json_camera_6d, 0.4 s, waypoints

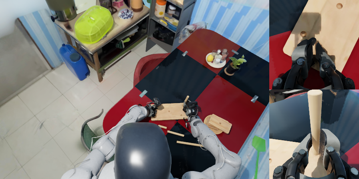R 392 96 1329, -22 -76 61, 98 -18 13, 14. L 163 167 1355, 61 2 79, 50 76 -41, 0. Camera 1300, 1 -48 -88
{"right": {"position": [0.392, 0.096, 1.329], "rotation": [-0.013, -0.624, -0.782, 0.975, -0.180, 0.128], "gripper": 0.014}, "left": {"position": [0.163, 0.167, 1.355], "rotation": [0.610, -0.648, -0.456, 0.504, 0.761, -0.407], "gripper": 0.000}}

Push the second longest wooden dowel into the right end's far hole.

{"right": {"position": [0.391, 0.099, 1.331], "rotation": [-0.015, -0.631, -0.776, 0.975, -0.181, 0.128], "gripper": 0.036}, "left": {"position": [0.160, 0.172, 1.358], "rotation": [0.613, -0.655, -0.441, 0.512, 0.755, -0.409], "gripper": 0.000}}
